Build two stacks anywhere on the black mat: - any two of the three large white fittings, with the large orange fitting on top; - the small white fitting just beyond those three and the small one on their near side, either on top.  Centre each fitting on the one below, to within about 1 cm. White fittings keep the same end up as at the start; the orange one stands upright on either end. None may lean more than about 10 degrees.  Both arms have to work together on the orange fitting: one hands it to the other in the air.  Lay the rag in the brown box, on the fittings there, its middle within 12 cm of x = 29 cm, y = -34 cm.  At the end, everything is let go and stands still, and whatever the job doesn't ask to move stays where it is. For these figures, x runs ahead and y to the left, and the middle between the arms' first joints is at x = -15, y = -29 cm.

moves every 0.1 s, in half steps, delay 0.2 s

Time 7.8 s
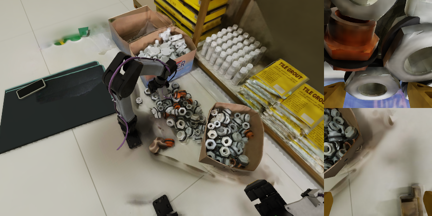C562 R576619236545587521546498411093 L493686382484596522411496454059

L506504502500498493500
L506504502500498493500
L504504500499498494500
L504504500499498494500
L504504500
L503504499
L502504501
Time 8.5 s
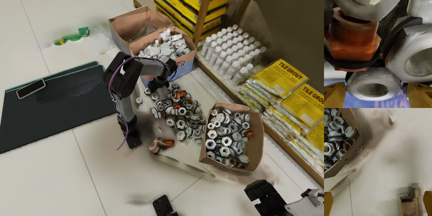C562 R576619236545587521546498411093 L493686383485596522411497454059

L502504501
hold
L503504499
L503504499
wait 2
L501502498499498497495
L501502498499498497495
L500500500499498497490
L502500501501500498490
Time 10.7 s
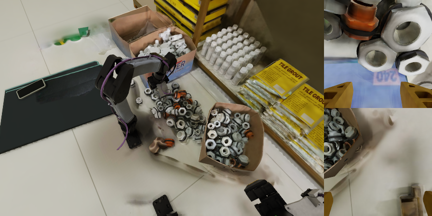C562 R576619236545587521546498411093 L491673380489596524412501453044

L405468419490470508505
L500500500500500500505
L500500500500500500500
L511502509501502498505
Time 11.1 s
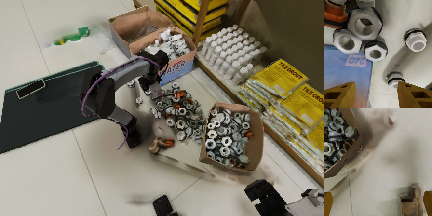C562 R576619236545587521546498411093 L481664371487597522417502444038

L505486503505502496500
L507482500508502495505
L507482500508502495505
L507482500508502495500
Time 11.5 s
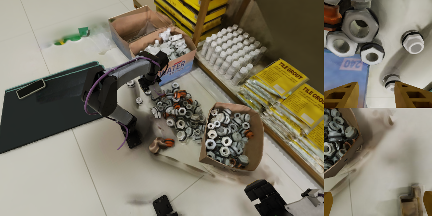C562 R576619236545587521546498411093 L481666372485597520418499443032

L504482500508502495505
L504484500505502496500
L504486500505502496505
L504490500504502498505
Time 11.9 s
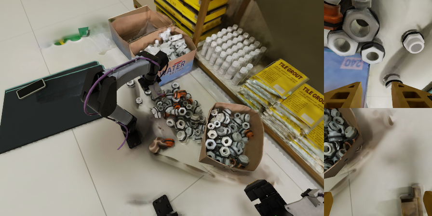C562 R576619236545587521546498411093 L481666372486597521417500443025

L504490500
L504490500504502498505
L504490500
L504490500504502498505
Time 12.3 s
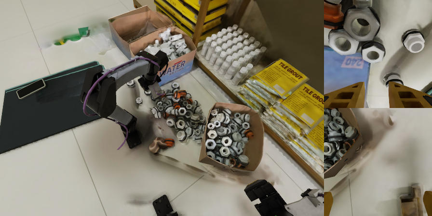C562 R576619236545587521546498411093 L481665372486597521418501443019

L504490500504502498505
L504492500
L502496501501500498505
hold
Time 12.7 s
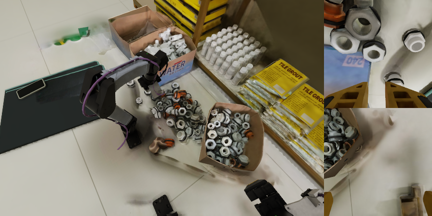C562 R576619236545587521546498411093 L481665371487597522417502444013

L502496501500500500505
L502496501500500500505
hold
L502496501500500500505
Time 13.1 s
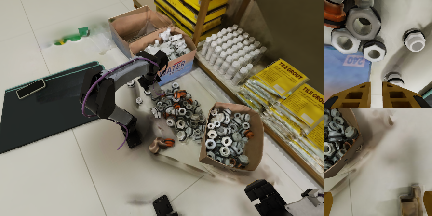C562 R576619236545587521546498411093 L481664371487597522417502444006

hold
L502496501500500500505
L502498501500500500505
hold
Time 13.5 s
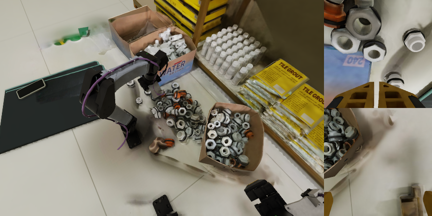C562 R576619236545587521546498411093 L481664371487597523417502444000

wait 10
L519512514501506503527
L538522529500512504527
L551536539501516506540
L549538545505516503528
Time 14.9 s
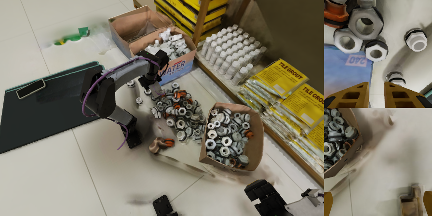C562 R576619236545587521546498411093 L483665372487597522416501445019

L543534544506516502515
L537526542509514501500
L525514535510510499500
L515516528510508499500
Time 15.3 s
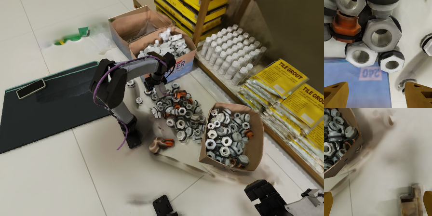C562 R576619236545587521546498411093 L490671376486597520413497451053

L507518523509506501500
L503524521506506502500
L499530516505506503500
L495532511504506505500
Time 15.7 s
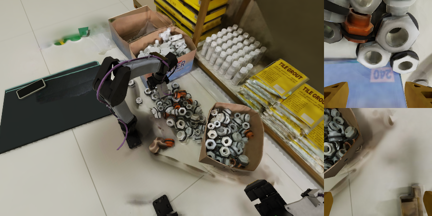C562 R576619236545587521546498411093 L493672379488597523411500454053

L492536509501504506500
L490536508501504506500
L490532508501504506500
L490524505501502506500
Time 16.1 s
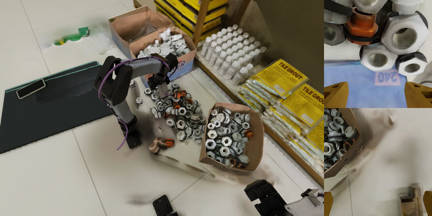C562 R576619236545587521546498411093 L494675380489596524410500456053

L491520504
L489518503
L488518504
L488518504
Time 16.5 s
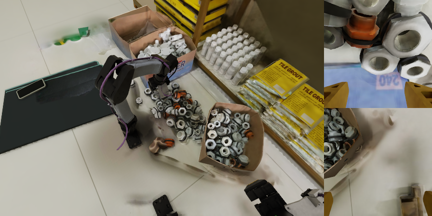C562 R576619236545587521546498411093 L494676380489596524410500457053

L488518504
L489518503
L489516503
L490514501
L492512502
L490512501
L490512501
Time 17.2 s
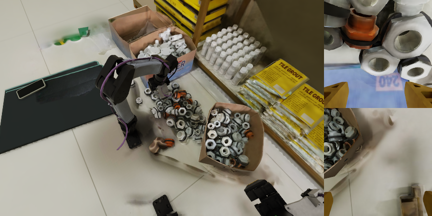C562 R576619236545587521546498411093 L494677380488596524410500457053

L490512501
L490512501
L490512501
L490512501
L490512501
L493510500
L494506501
L496502502
hold
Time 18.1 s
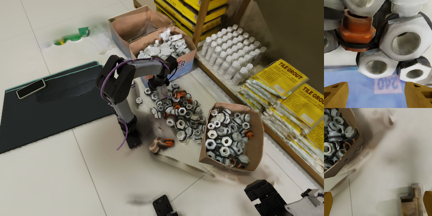C562 R576619236545587521546498411093 L493678380487596524409498458053

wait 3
L496514502
L497524505
L497524505
L500522507
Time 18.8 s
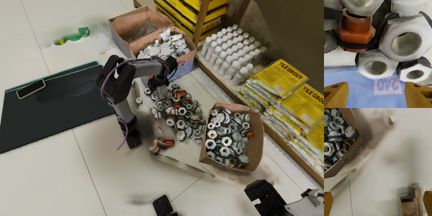C562 R576619236545587521546498411093 L493679380487596524409498458053

L501518510
L501518510
L502518508
L502516508
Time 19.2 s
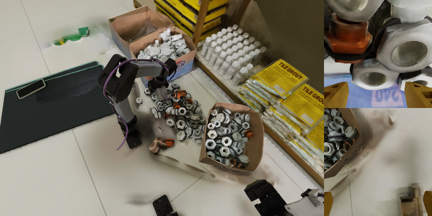C562 R576619236545587521546498411093 L492683381486596524409497458053

L503512507
L501512506
L501512506
L500508504
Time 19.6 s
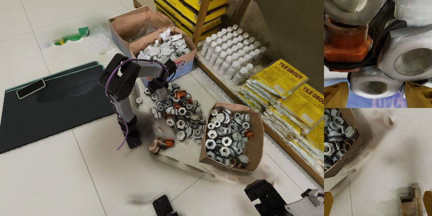C562 R576619236545587521546498411093 L492686381486596524409498458053

L500504504
hold
hold
hold
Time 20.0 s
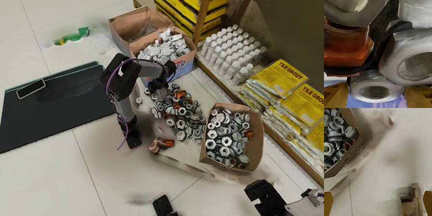C562 R576619236545587521546498411093 L492687382486596524409498458053

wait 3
L501500498500500500495
L501500498500500500495
L501500498500500500490
L501500498500500500490
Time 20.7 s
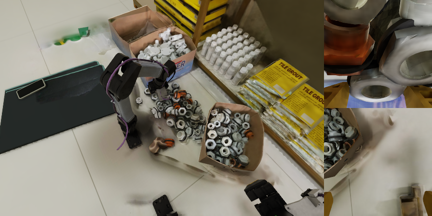C562 R576619236545587521546498411093 L492687382487596525409498458050

L501500498500500500490
L501500498500500500495
L501500498500500500495
L501500498500500500495
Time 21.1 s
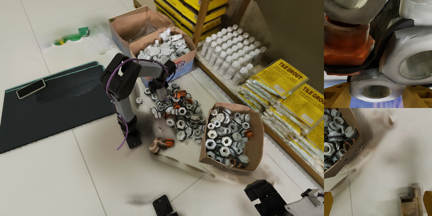C562 R576619236545587521546498411093 L492687382487596525409498458047

L501502498500500500505
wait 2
L501480498
L501456498
L493420489
L486386482501496498500
L467386463504490498500
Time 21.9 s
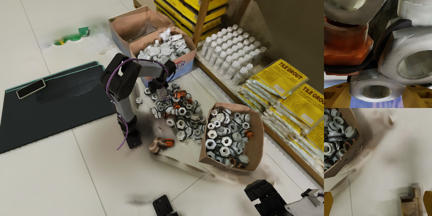C562 R576619236545587521546498411093 L492686382486596524409497458047

L448408444500486500500
L432436429495480504500
L443462440492484505500
L432478438492478505500
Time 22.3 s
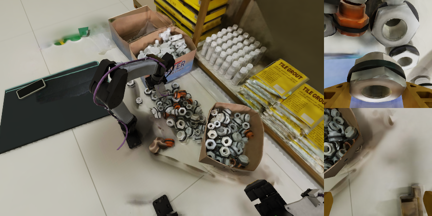C562 R576619236545587521546498411093 L489671379489596527411502455047

L425484439494472506500
L413482431495466504500
L435480450498474503500
L432482455498468503500
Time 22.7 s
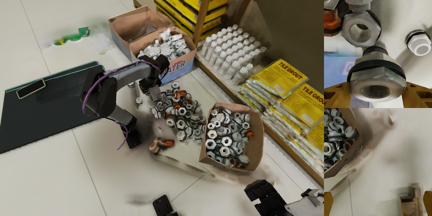C562 R576619236545587521546498411093 L481669371485596524415500447047

L423486456498460503500
L430490461496464502500
L429488462498460503500
L430490465496456502500
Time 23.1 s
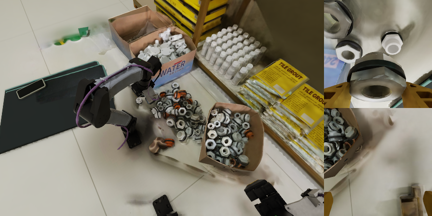C562 R576619236545587521546498411093 L471667365482596521424500434047

L421492467496448502500
L420490469496446502500
L424490471499446502500
L425492472499446502500
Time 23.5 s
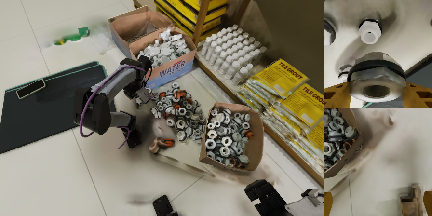C562 R576619236545587521546498411093 L460667363477596516442500419047

L428492471497446501500
L430492472497448501500
L432492473497448501500
L435492476497448501500
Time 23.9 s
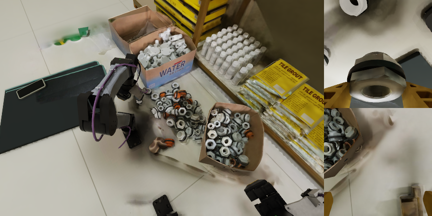C562 R576619236545587521546498411093 L448667361474596509468500405047

L434492477497448501500
L432490481497448501500
L428486487501448503500
L423482494503450502500
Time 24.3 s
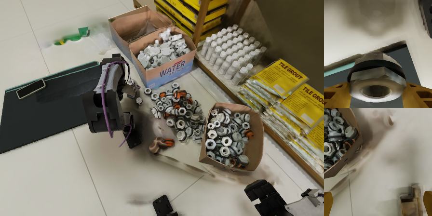C562 R576619236545587521546498411093 L437668357473596499496498400047

L425488500505454503500
L429494505508460505500
L438498508508468505500
L454492513510478506500
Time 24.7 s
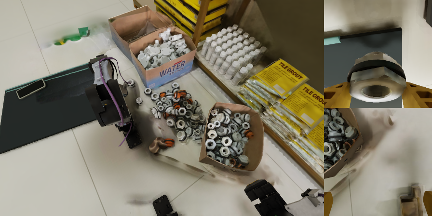C562 R576619236545587521546498411093 L425669353475596488523494403047

L466496516510488506500
L477502518510492506500
L480506516508494505500
L485510509507494504500
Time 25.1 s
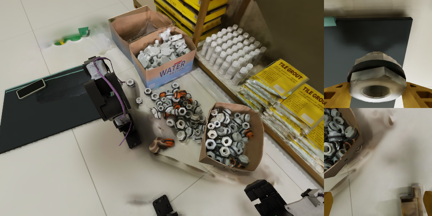C562 R576619236545587521546498411093 L420672353476596486534495406047

L488514504505496503500
L490514501
L489514503503496502500
L491512504
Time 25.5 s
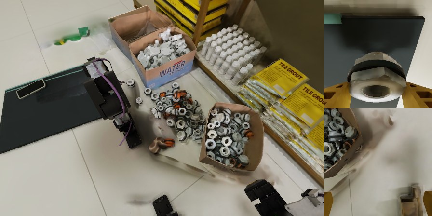C562 R576619236545587521546498411093 L418674354475596487535497407047

L491508504
L493502503
L493498503
L494496501
